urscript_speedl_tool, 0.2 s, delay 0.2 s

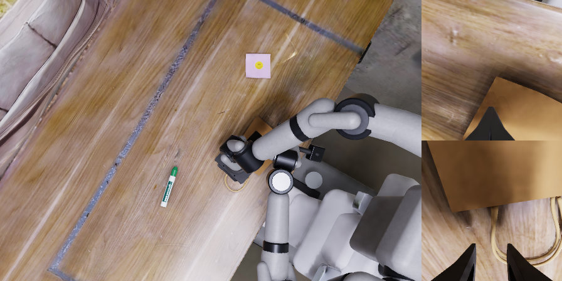R 62 1341 71, -10 99 -11, 74 0 -68, 24. L 213 1333 154, 7 97 23, -29 24 -93, 0. Camera 1375, 0 99 11, 100 0 0

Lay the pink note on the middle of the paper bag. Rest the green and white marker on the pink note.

speedl(in_tool([0.023, -0.049, -0.014, 0.00, 0.03, 0.17]), a=5) # right
rq_move(183) # right
speedl(in_tool([-0.010, 0.051, -0.022, -0.03, 0.01, -0.04]), a=5) # left
rq_move(255) # left
